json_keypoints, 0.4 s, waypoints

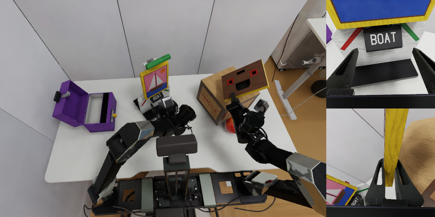R 312 -255 242, 100 -5 -3, -6 -69 -72, 16. L 376 49 124, 90 38 -22, 38 -92 -1, 88. Camera -85 49 829, 52 -1 -86, -5 -100 -2
{"right": {"points": [192.3, -248.6, 245.9, 313.2, -242.6, 255.3, 311.0, -267.6, 229.2]}, "left": {"points": [268.3, 4.3, 149.6, 397.1, -0.5, 123.1, 355.7, 99.2, 124.0]}}

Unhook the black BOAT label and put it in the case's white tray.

{"right": {"points": [189.6, -200.2, 219.8, 309.5, -209.8, 226.2, 308.5, -214.1, 206.7]}, "left": {"points": [267.6, 3.5, 150.7, 396.4, -1.7, 124.0, 355.1, 98.4, 124.8]}}
